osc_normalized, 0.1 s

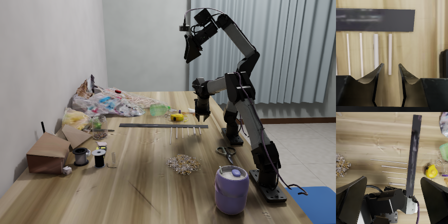R 249 -271 425, 78 -5 -62, 0 -100 7, 87. L 154 -320 82, -7 -68 -73, -100 10 0, 23. Camera 424 1114 597, -6 -95 -31, -100 6 0

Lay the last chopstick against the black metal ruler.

[0.000, 0.000, 0.000, 0.000, 0.000, 0.000, -1.00, 0.002, 0.005, -0.006, 0.005, 0.002, 0.001, 0.45]
